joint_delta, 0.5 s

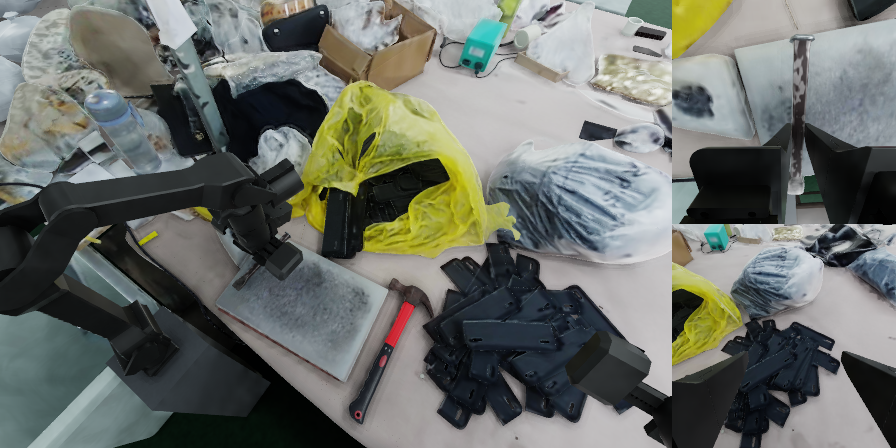R joints 0 69 74 -44 -1 0, 350 -306 290, 77 1 -63, 2 -100 0, 86. L joints -15 91 64 -63 1 -11, 259 242 79, -1 -1 -100, -6 -100 1, 10. Camera 106 -46 681, 43 30 -85, 57 -82 0

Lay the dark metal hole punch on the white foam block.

L553502496509495580490
